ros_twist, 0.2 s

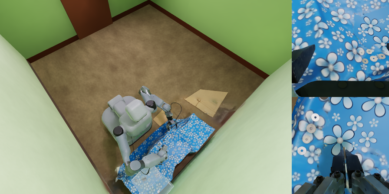R 378 74 61, -14 32 -94, 91 41 0, 4. L 295 320 108, 77 -26 -59, -29 -96 4, 101. Camera 440 -253 1860, -36 31 -88, 66 76 0

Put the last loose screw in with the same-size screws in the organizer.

right_twist: {linear: {x: 0.001, y: -0.057, z: 0.023}, angular: {x: 0.01, y: 0.01, z: 0.01}}
right_gripper: {position: 0.001}
left_twist: {linear: {x: 0.000, y: 0.000, z: 0.000}, angular: {x: 0.00, y: 0.00, z: 0.00}}
left_gripper: {position: 0.101}
